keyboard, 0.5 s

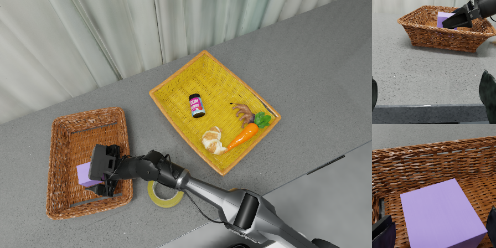R -277 702 160, -86 51 2, 2 -1 100, 84. L -226 691 -157, -35 13 93, 93 -2 36, 98. Camera 760, 0 91 41, 100 0 0

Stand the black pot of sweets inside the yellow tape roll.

R> d24 r42 w17 k2 e4
